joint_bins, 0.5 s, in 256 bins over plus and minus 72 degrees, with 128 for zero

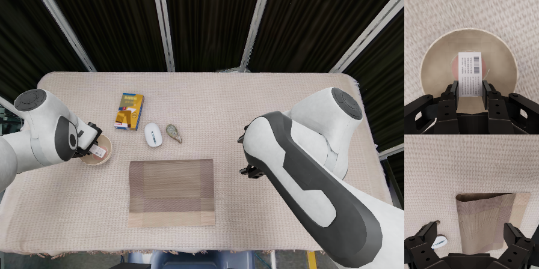R joints 15 -10 -10 -143 27 130 29, 440 -145 212, -3 37 -93, -100 -5 1, 85. L joints 1 16 13 -136 -6 152 86, 491 373 60, 0 1 -100, -92 39 1, 28. Camera 243 -24 842, 38 0 -93, 5 -100 2

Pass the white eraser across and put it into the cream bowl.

128 128 128 128 128 128 128 255 129 131 127 128 127 131 129 0
